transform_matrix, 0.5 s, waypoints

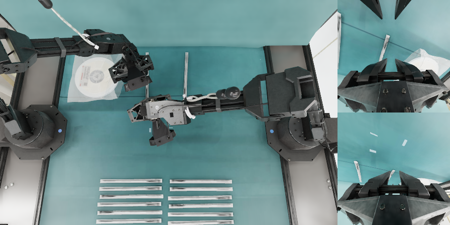R 90 61 52, 33 15 -93, -39 92 1, 26. L 201 114 52, -12 -4 -99, -38 92 1, 25. Camera -156 -16 796, 29 1 -96, 1 -100 -1
right matrix: -0.859 -0.392 0.329 0.090 -0.363 0.920 0.148 0.061 -0.360 0.008 -0.933 0.052; gripper: 0.026
left matrix: -0.917 -0.382 -0.115 0.201 -0.380 0.924 -0.039 0.114 0.122 0.008 -0.993 0.052; gripper: 0.025

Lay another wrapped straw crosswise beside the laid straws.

right matrix: -0.921 -0.032 0.389 0.175 -0.032 0.999 0.006 0.077 -0.389 -0.006 -0.921 0.043; gripper: 0.027
left matrix: -0.994 -0.040 -0.097 0.298 -0.040 0.999 0.001 0.082 0.097 0.005 -0.995 0.045; gripper: 0.026
